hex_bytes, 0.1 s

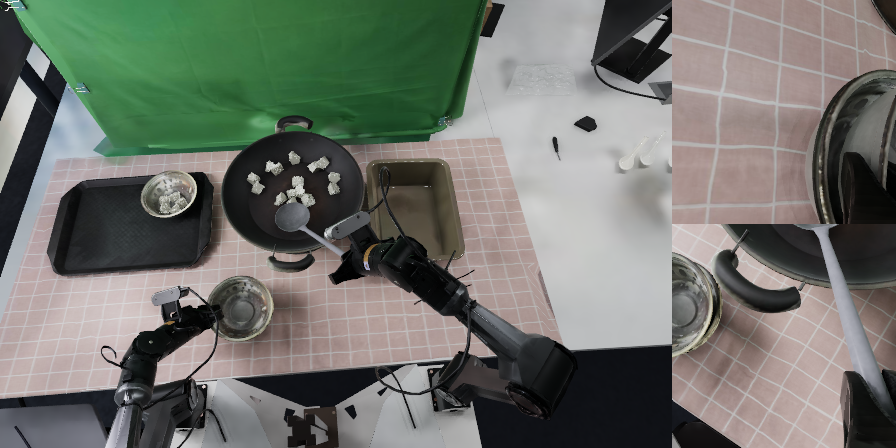R 22 770 321, -36 86 37, 81 9 58, 15. L -296 943 267, 30 75 59, 90 -43 9, 7. Camera 1026, -1 89 46, 100 1 0

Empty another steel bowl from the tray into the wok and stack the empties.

8E77CC8827FE800808FFF81780D7DF7FF8087F8C21
